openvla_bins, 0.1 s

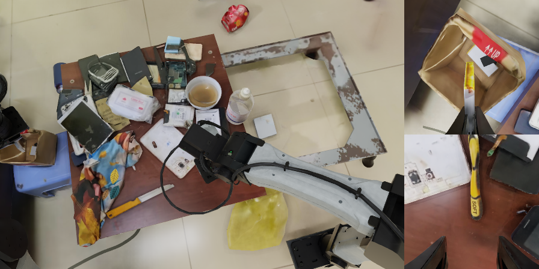R 30 73 687, -11 11 99, 87 -47 15, 42. L -483 11 658, -30 29 91, 73 -55 41, 6. Camera 768, 1 -32 -95

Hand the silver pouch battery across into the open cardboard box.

129 129 130 127 128 127 107 127 128 128 127 127 128 0
